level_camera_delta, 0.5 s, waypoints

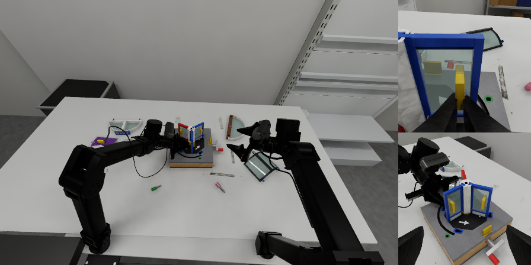R 152 485 381, -76 39 52, 57 1 82, 87. L -28 627 444, 96 27 7, 8 -4 -100, 8. Camera 739, 3 77 64, 100 -3 0

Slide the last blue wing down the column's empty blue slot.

R536532527482516484449 L478499498497499501519
